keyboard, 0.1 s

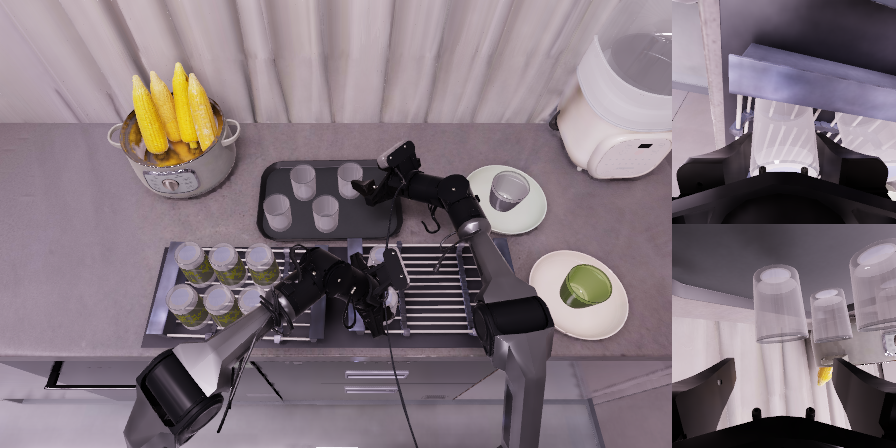R 67 744 572, -68 46 58, -69 -10 -72, 82. L 83 781 290, 49 87 11, -23 1 97, 56. Camera 859, -1 86 51, 100 1 0

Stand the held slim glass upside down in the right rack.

R> a2 f2 i1 q1 l1 L> f2 s1 x16
